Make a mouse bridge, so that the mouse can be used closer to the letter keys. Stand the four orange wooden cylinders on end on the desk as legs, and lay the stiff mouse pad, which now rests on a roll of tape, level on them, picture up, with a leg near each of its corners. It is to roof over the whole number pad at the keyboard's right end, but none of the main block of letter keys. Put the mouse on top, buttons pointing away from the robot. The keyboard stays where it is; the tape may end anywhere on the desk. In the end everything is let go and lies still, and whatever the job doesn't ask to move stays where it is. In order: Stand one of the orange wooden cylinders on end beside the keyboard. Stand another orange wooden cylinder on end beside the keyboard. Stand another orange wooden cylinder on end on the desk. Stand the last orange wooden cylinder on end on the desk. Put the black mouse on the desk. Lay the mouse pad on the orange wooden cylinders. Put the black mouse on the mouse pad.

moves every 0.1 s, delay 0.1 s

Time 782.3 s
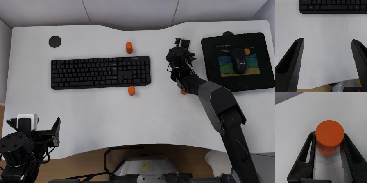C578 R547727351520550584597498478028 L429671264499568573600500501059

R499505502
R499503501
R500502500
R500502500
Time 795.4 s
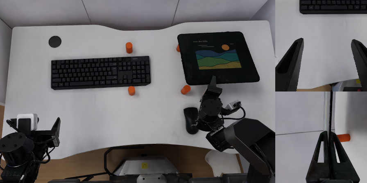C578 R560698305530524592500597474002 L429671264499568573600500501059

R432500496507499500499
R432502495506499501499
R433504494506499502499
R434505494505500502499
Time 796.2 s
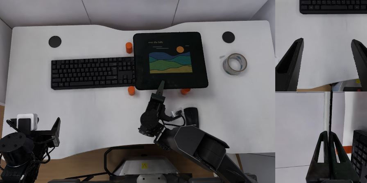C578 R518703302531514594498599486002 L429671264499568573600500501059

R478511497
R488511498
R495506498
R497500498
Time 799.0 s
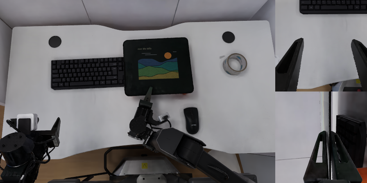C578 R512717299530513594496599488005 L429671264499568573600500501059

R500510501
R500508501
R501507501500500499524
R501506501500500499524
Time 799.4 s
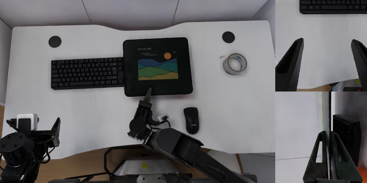C578 R511719299530512595496599488022 L429671264499568573600500501059

R501505501499500500514
R502504501
R502503501
R502502501
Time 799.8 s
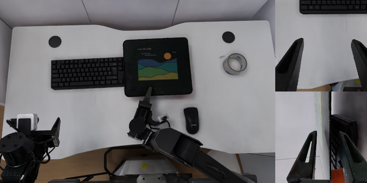C578 R511720299530513594496599488029 L429671264499568573600500501059

R502502501
R502502501
R501502500
hold
hold
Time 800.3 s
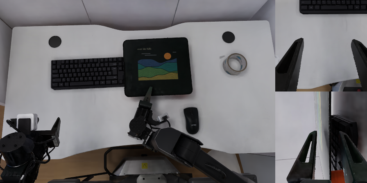C578 R512720300530513594496599487029 L429671264499568573600500501059

hold
R497499492
R495498484
R497494469497496492500
R498490457493491486500
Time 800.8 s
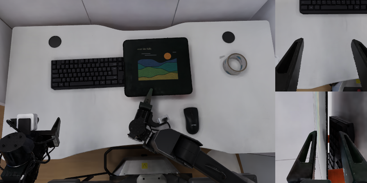C578 R512720292529514595504599484029 L429671264499568573600500501059

R511486458488486477500
R523484465484483469500
R533485473481481465500
R536487478480480465500
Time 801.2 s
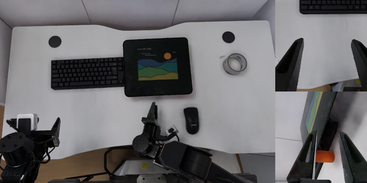C578 R519716281516525596544585471029 L429671264499568573600500501059

R539487482480479467540
R540488484480478469540
R543489487480478470540
R544489487480478471525
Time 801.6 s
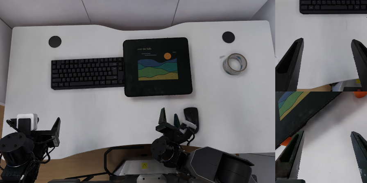C578 R533713274501548588586545474074 L429671264499568573600500501059

R544490489480478475513
R543491490481478478500
R537494493484482482500
R531497495486486486500
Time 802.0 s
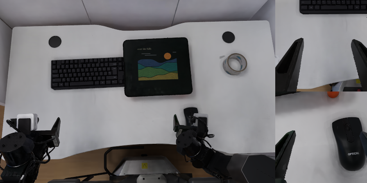C578 R550711269496572569600505501087 L429671264499568573600500501059

R519503498491491492500
R511506501496496497500
R504505501
R502503501
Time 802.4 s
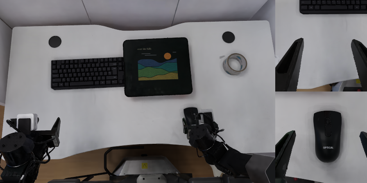C578 R555713268495577564600500507087 L429671264499568573600500501059

hold
hold
hold
hold
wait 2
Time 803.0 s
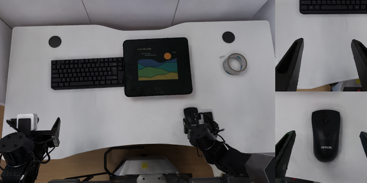C578 R554713269495577564600501507087 L429671264499568573600500501059

R500505500
R500511500
R502522500
R502530500
R503532499499499499500
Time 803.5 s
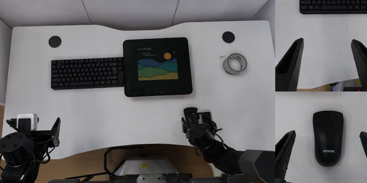C578 R554719270494576565600502507087 L429671264499568573600500501059

R503530498
R503524498
R503521498
R502515498
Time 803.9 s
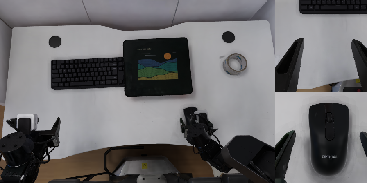C578 R554728270494576565600501508087 L429671264499568573600500501059

R502512498
R501506499500500499460
R501503499500500499460
R500501499500500499468
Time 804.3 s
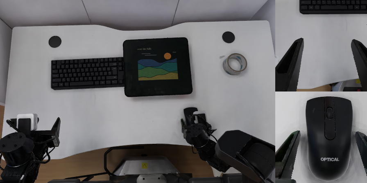C578 R555731270494576564600501508057 L429671264499568573600500501059

R500501499500500500485
R500501500500500500485
R500501499499500500485
R500493499
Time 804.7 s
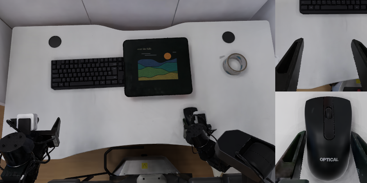C578 R555731269495577564600500508057 L429671264499568573600500501059

R500484500500500500490
R497469506502500501490
R491457514504500502490
R481449528504500503490
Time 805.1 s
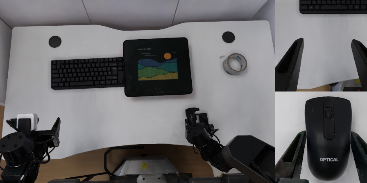C578 R555724270497578563600498508057 L429671264499568573600500501059

R473448538503501503490
R467453550503501503490
R463459555502502503490
R463470558501502502490
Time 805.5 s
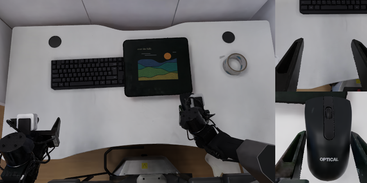C578 R544707286496576564600499508057 L429671264499568573600500501059

R463478559
R464488558501502501490
R465493556
R469502550500502501490
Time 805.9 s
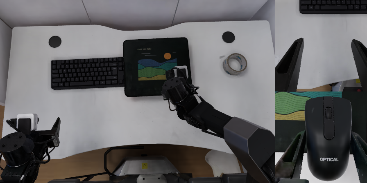C578 R528702309497577564600500506057 L429671264499568573600500501059

R473507545
R479514536
R482520530501502501490
R489523519
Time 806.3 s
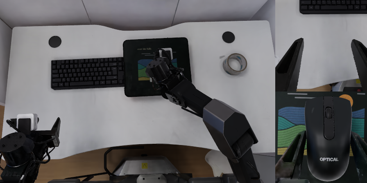C578 R520708321497577564600500504057 L429671264499568573600500501059

R494522512
R498516506
R500509505
R500503503
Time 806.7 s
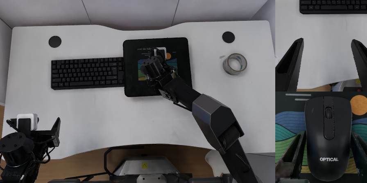C578 R518716323498577564600500504057 L429671264499568573600500501059

R501499502
R501498502
R501498502
R501499501
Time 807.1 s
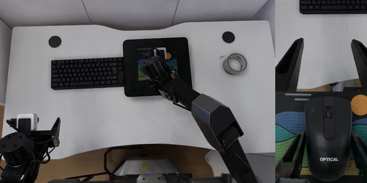C578 R518716324498577564600500504057 L429671264499568573600500501059

R501498502
hold
hold
hold
hold
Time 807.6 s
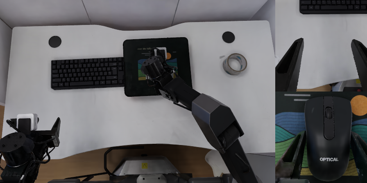C578 R519716324498577564600500503057 L429671264499568573600500501059

hold
R500499500500500500529
R500499499499500500529
R500491498500500500522
R500484496
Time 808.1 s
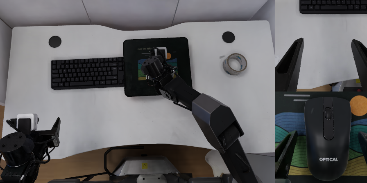C578 R519715324498577564600500503085 L429671264499568573600500501059

R508471487
R515462480500498500500
R528460469500497500500
R538463462500496501500
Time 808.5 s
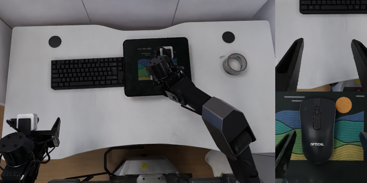C578 R525702318497576564600500505085 L429671264499568573600500501059

R546470457501495501500
R551473458502496500500
R553477456502496500500
R552479456502495500500
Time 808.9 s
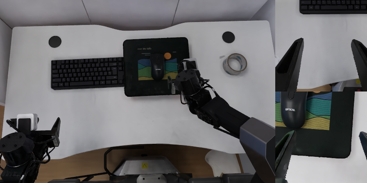C578 R543692302491575566599501512085 L429671264499568573600500501059

R553481457502496500500
R551482459503496500500
R543486465503497500500
R536488471503498500500
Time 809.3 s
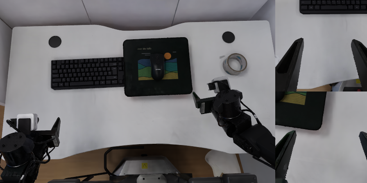C578 R564684286487572568598500519085 L429671264499568573600500501059

R525493480503498500500
R518496486
R508498493
R503500497
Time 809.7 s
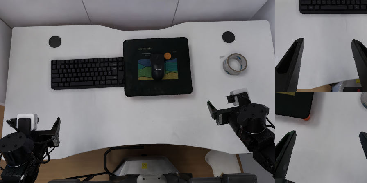C578 R570682281486570570598500520085 L429671264499568573600500501059

hold
R500502499
hold
R500502499
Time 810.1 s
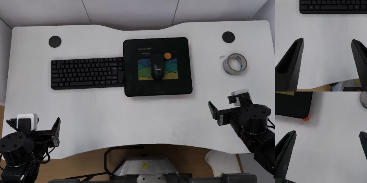C578 R570682281486570570598500520085 L429671264499568573600500501059

hold
hold
hold
hold
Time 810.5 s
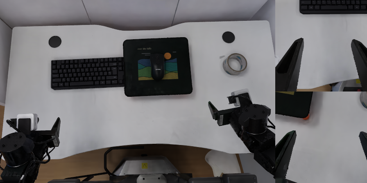C578 R570682281486570570598500520085 L429671264499568573600500501059

hold
hold
hold
hold
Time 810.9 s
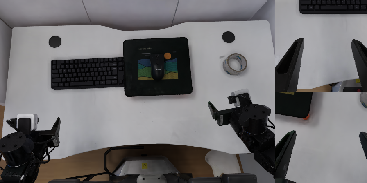C578 R570682281486570570598500520085 L429671264499568573600500501059

done
